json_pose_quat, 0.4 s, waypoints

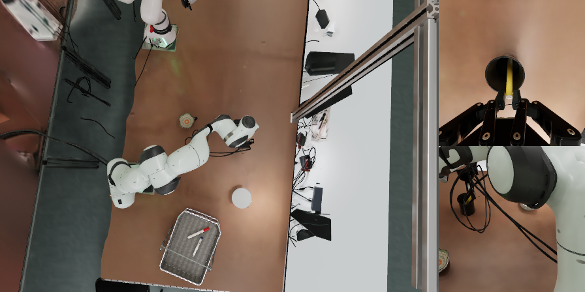R 618 291 117, 2 -14 -99, 99 14 0, 14. Camera 498 129 1531, -1 10 -100, 99 11 0
{"arm": {"position": [0.618, 0.291, 0.117], "rotation": [0.053, 0.655, 0.752, -0.047], "gripper": 0.014}}

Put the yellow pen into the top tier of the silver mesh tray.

{"arm": {"position": [0.623, 0.253, 0.240], "rotation": [0.052, 0.654, 0.753, -0.047], "gripper": 0.000}}
